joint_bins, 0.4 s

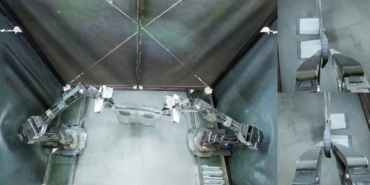R joints -28 -28 15 17 59 -22, 104 -133 348, 8 71 -70, 99 -12 -1, 10. L joints 38 -19 4 -28 76 44, 138 143 351, -8 -64 -76, -99 12 0, 11. Camera -225 13 1247, 45 -1 -89, 1 -100 2

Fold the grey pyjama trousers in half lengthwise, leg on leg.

186 122 140 78 116 196 0 87 106 154 151 110 91 0
